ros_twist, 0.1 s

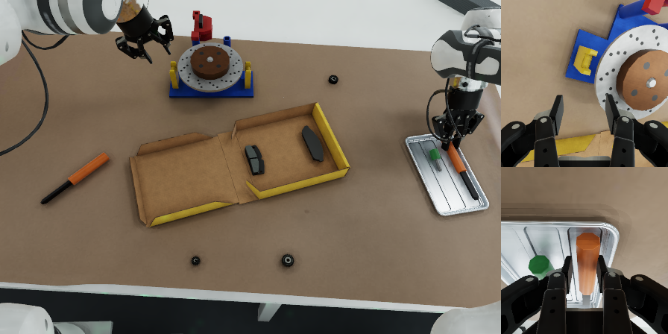R 546 -549 25, -49 -10 -87, 22 -98 -1, 29. L 686 248 158, 19 -21 -96, 38 -88 27, 50. Camera -9 7 837, 49 -1 -87, 4 -100 4

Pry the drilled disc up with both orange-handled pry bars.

right_twist: {linear: {x: 0.000, y: 0.000, z: 0.000}, angular: {x: 0.00, y: 0.00, z: 0.00}}
right_gripper: {position: 0.030}
left_twist: {linear: {x: -0.099, y: 0.059, z: -0.008}, angular: {x: 0.14, y: 0.09, z: -0.45}}
left_gripper: {position: 0.050}
